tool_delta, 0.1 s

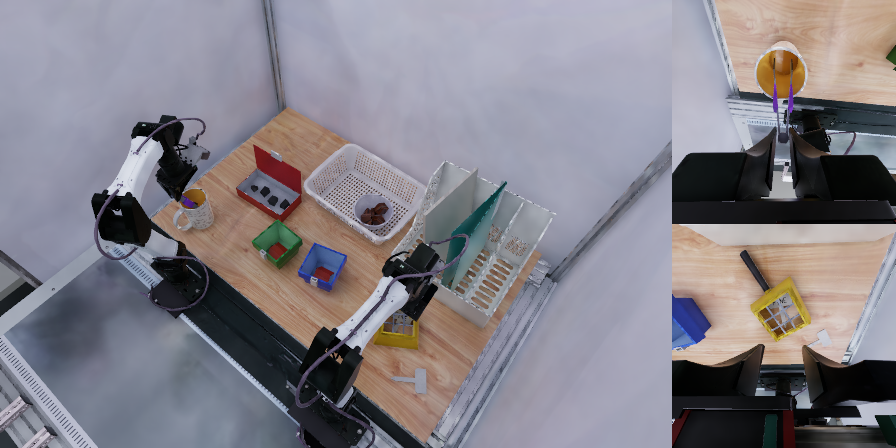R 172 1072 448, 21 94 26, 78 0 -63, 59. L -476 1038 789, 2 99 11, 83 4 -56, 15. Camera 1235, 0 84 55, 100 0 0

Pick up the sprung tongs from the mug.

R500500500500500500501 L489504478505520500485
